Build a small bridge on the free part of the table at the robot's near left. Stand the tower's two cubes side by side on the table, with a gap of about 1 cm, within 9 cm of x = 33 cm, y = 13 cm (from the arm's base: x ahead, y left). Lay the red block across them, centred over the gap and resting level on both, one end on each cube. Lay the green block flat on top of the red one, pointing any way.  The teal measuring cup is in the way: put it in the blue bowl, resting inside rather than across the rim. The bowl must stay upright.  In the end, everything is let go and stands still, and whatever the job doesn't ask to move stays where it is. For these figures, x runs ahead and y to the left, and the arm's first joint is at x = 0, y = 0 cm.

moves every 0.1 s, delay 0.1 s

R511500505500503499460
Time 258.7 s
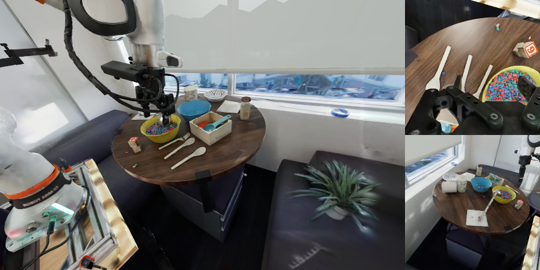C537 R450557351482598490417491555088e359451314

R522500510501506498460
R536500517501510496463
R547500522501512495473
R550500522501513496483
R552501523501513496493
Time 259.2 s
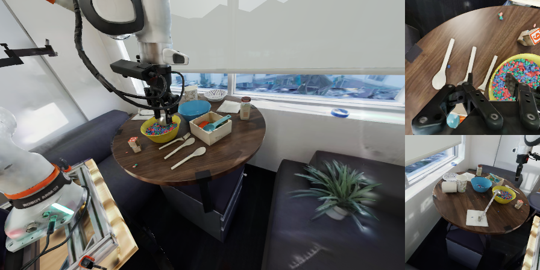C537 R459557355485599492422493562048e364451318

R554501524501514495500
R555501524501514495500
R555501524501514495500
R556501524501514495500
R556501523502514495500
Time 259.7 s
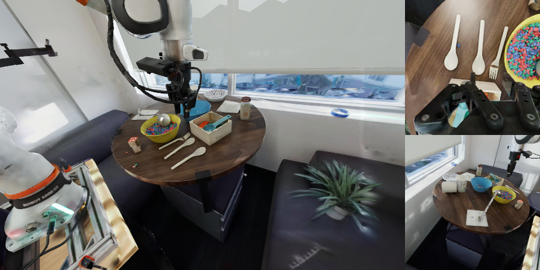C537 R475557363490599495432496573048e374454326

R556502523502514495500
R557503523502515495500
R556503523501514495500
R555505522501514495500
R551506521501513495500
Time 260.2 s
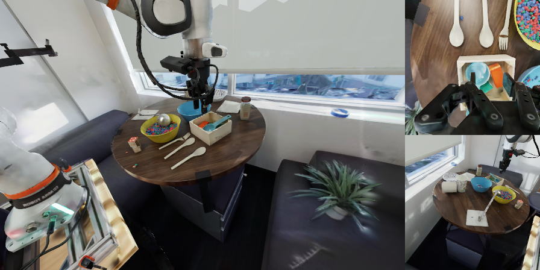C537 R491558371494600498445498583048e385459334

R546506518501511495500
R540504515501510496500
R532502512501508497500
R528501510501506497500
R525500508501505498500
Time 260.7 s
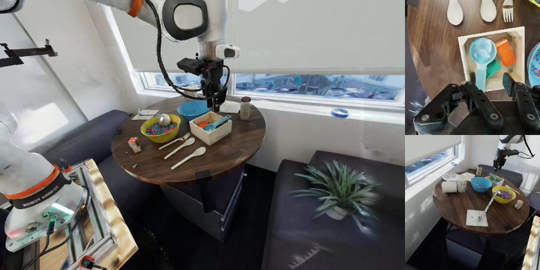C537 R502561375498600498453500588048e392464340

R522500507501504498500
R520500507501504498500
R518500506501503498500
R518500507501503499500
R518500506502503499500
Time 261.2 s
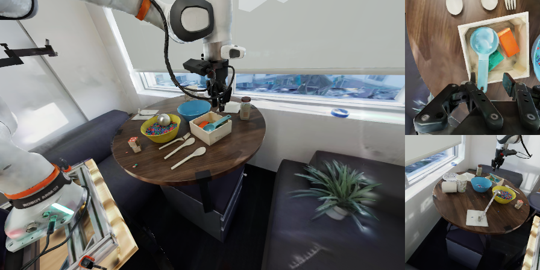C537 R506562377499600499455501589048e396467342

R515499505501503499500
R512499504501503499500
R509498503
R507497503
R507497502
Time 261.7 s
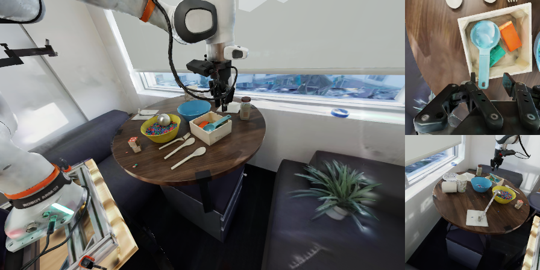C537 R508563378500600499456501590048e397468343

R506497502
R506497502
R504499501
hold
hold
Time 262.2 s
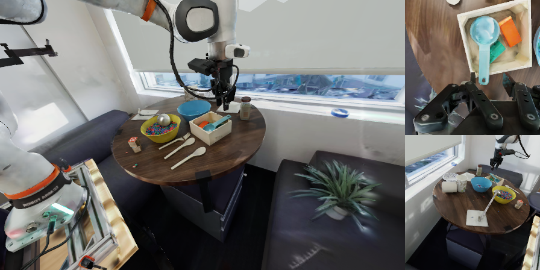C537 R510562379501600500458500591048e398469343

hold
R498499499
R498499499
R498499499
R498499499
hold
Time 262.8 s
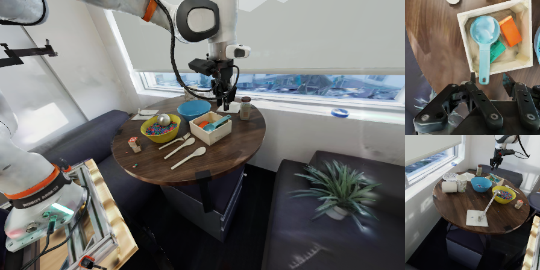C537 R510562379500600500458500591048e399470344

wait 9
R507504504
R515510508
R519518510
R521525510
R521528509
R519524508
R516521506
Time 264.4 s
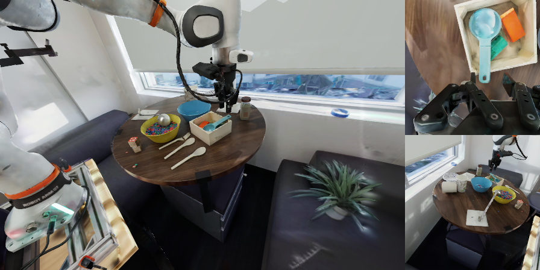C537 R513567380499600499459500591048e402473346

R513518505
R511516505
R510515505
R510515505501498498500
R510516505501498498500
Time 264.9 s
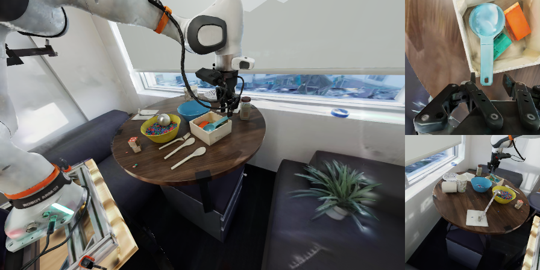C537 R514571381498600498459501591048e404476347

R510515504502498498500
R510513504502498498500
R510510504502498498500
R509508504501498498500
R509507504501498498500
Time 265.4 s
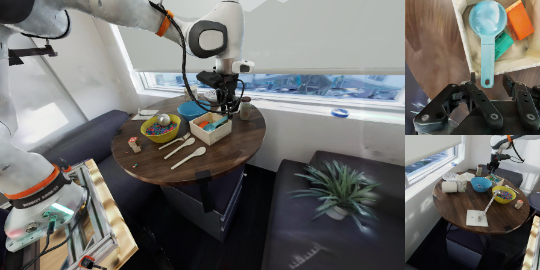C537 R514573381498600499459500591048e405477348

R509507504501498498500
R508506503
R506505502
R504502501
R502500501
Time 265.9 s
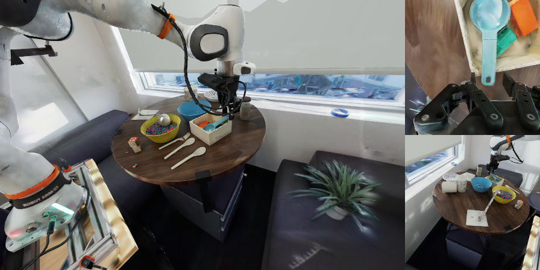C537 R517575382500600499457500590048e406477348

hold
hold
hold
hold
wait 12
R498500499500500500460
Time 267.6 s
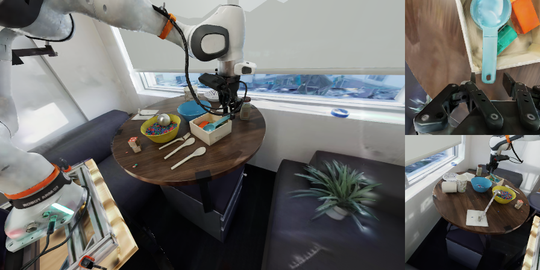C537 R517575382500600500457500590048e406478348

R498500500500500500460
R498500500500500500460
R498499499500500500464
R498499500500500500474
R498499500500500500478
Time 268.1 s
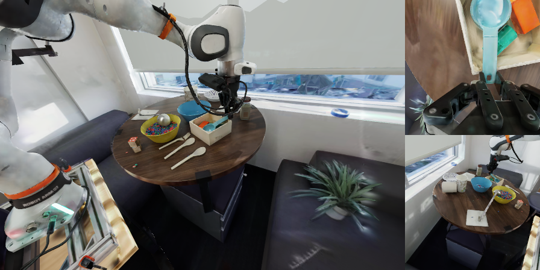C537 R517575382500600500457500590022e406477348

R498487500500500500478
R498475500500500500478
R496456504
R494441508
R488436520500500498490
R483437530
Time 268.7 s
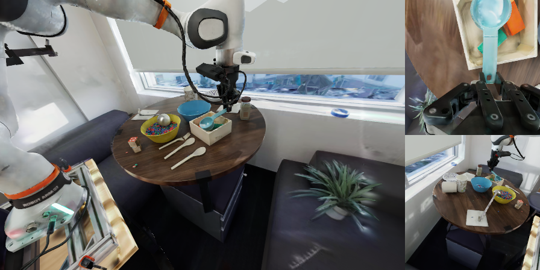C537 R515562385499600502456498590022e403474347

R479455536498501498490
R477471538497501498490
R479484536496502498490
R480494535496502498490
R480498534496502499490
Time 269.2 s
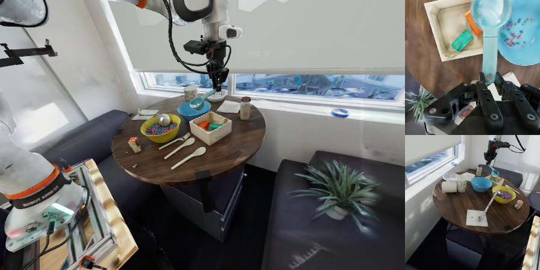C537 R505549400501600503456497590022e396470348

R479499534497502499490
R480501532497502498490
R482501529497502498490
R485502524497502498490
R489502519498502497490
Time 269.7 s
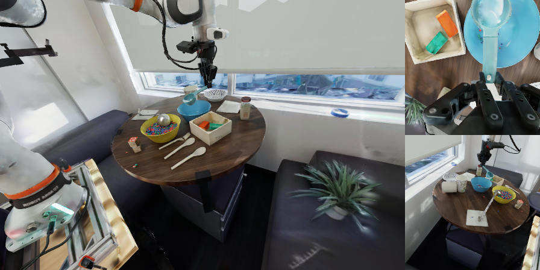C537 R496550415500600503456497590022e394470351

R494502512498501497490
R497503509498501497490
R499503508498502497490
R500503507498502496490
R501504507498502496490
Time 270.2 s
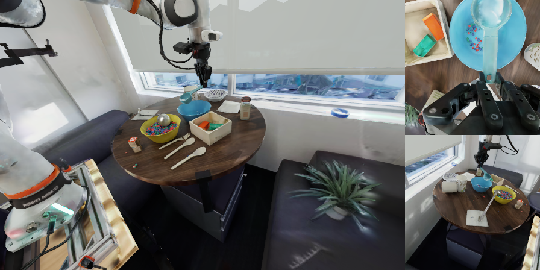C537 R492551419499600502456497590022e393470353

R501504507498501496490
R501504507498501496490
R502504508499502496490
R504503506499502496490
R505503503499502496490
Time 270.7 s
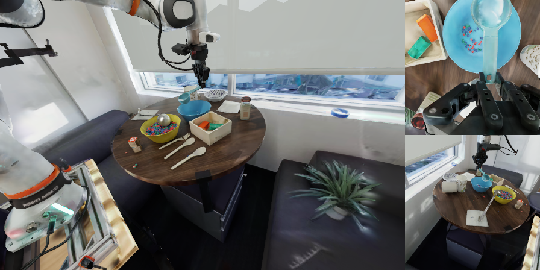C537 R490552422499600502456498590022e392470353

R507502501498501496490
R507501501498501496490
R507501501498501496490
R507501501499501496490
R506501501499501497490
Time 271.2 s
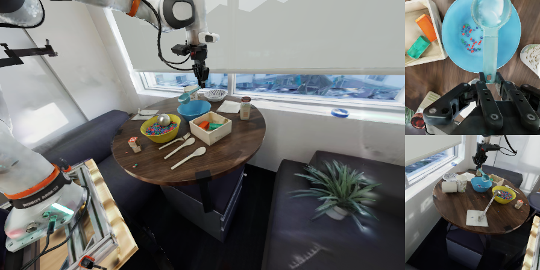C537 R490552422501600501456499590022e392470354

R504501501
R503501500
R502501500
hold
hold
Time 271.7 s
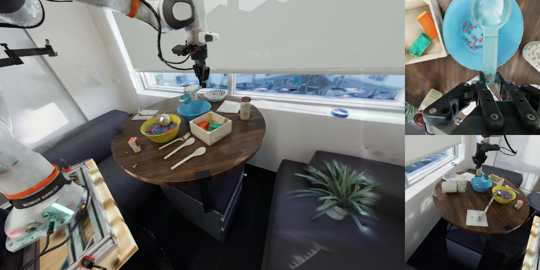C537 R491553422503600501457500590022e392470354

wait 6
R501512498
R502525496500500501490
R501536496
R500539497499500502490
R499535498
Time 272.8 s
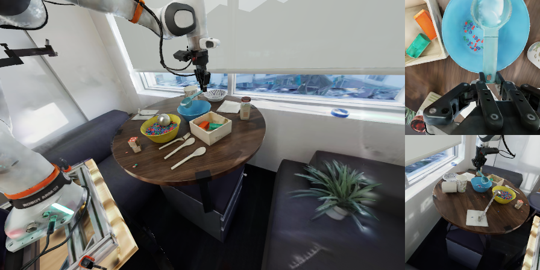C537 R492561421502600499457502590022e393471355

R499525500
R499518501
R498513501
R497511501502499502490
R496511501502499502490
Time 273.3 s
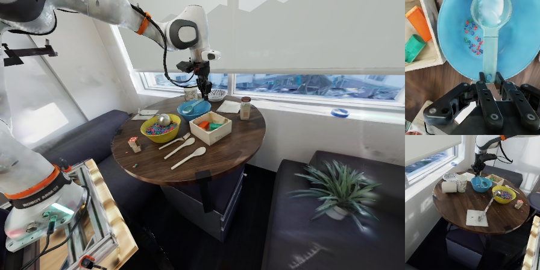C537 R492569421502600498457503590022e395474357

R496511502502499502490
R497511502502499502490
R497511502502499502490
R497509502503499502490
R497506502503499502490
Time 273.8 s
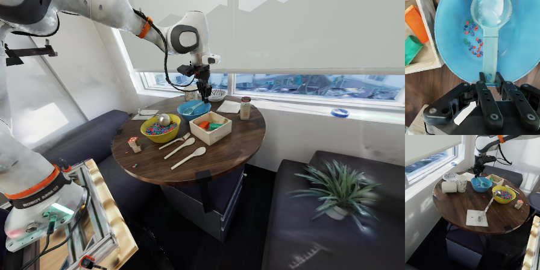C537 R492573421502600497457503590022e395475358

R497503502503499502490
R497501502503499502490
R497501502503499502490
R497501502503499502490
R497500501
